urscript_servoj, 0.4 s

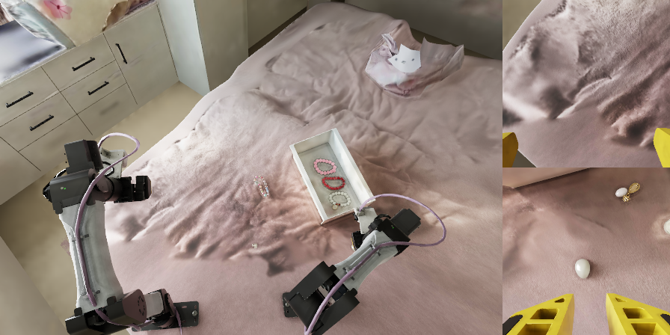R joints -58 65 46 -57 -14 -60, 148 -393 102, 33 -8 -94, 5 -99 10, 22. L joints 14 78 101 -84 6 12, 280 281 306, 48 1 -88, 1 -100 -1, 94. Camera -117 -39 979, 54 -3 -84, -8 -100 -2
servoj([-1.0087, 1.1292, 0.8014, -0.9906, -0.2393, -1.0432]) # right
rq_move(195) # right
servoj([0.2403, 1.3699, 1.7569, -1.4671, 0.0973, 0.2010]) # left
rq_move(0) # left

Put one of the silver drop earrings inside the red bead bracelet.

servoj([-1.0861, 1.1442, 0.7543, -1.0152, -0.2453, -1.0780]) # right
rq_move(196) # right
